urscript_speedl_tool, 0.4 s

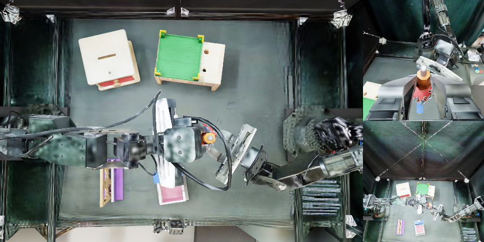R 61 606 1, -86 2 50, -50 0 -87, 17. L 61 487 -7, 85 52 6, 9 -2 -100, 20. Camera 884, 2 100 6, 100 -2 0

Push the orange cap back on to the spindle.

speedl(in_tool([0.000, 0.000, 0.000, 0.00, 0.00, 0.00]), a=5) # right
rq_move(255) # right
speedl(in_tool([0.000, 0.000, -0.002, 0.00, 0.00, 0.00]), a=5) # left
rq_move(255) # left
